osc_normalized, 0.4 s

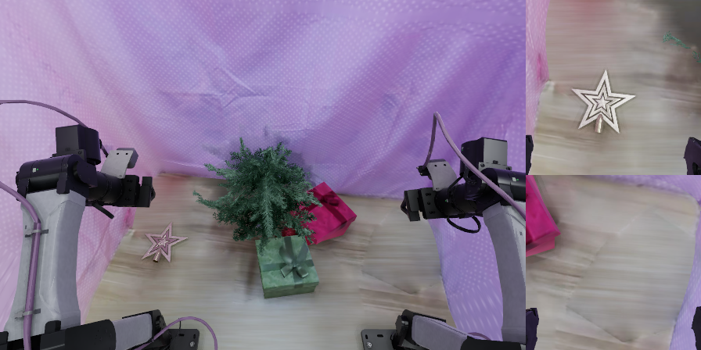R 256 -350 272, 46 2 -89, 8 -100 2, 87. L 273 351 310, 49 0 -87, -2 -100 -1, 90. Camera -101 19 828, 64 3 -77, 1 -100 -3

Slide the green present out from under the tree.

[-0.113, 0.292, -0.345, -0.097, -0.278, 0.674, -0.69, 0.000, 0.000, 0.000, 0.000, 0.000, 0.000, -1.00]
